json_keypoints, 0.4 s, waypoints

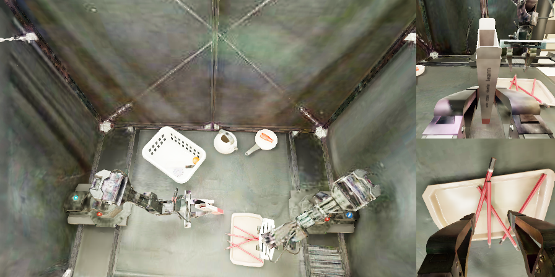R -134 -213 71, 2 9 -100, -99 15 -1, 40. L -22 4 129, 5 -100 -5, -100 -5 0, 16. Camera -224 2 1234, 44 1 -90, 3 -100 0
{"right": {"points": [-136.3, -224.0, 190.8, -103.9, -217.5, 71.5, -163.8, -208.7, 71.1]}, "left": {"points": [-27.0, 123.9, 135.6, -39.4, 3.4, 129.3, -3.7, 5.0, 129.4]}}

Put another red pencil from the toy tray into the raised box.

{"right": {"points": [-134.4, -227.1, 154.9, -109.0, -219.7, 35.5, -155.4, -213.0, 35.3]}, "left": {"points": [-27.0, 124.0, 134.8, -31.9, 3.8, 128.9, -11.6, 4.7, 129.0]}}
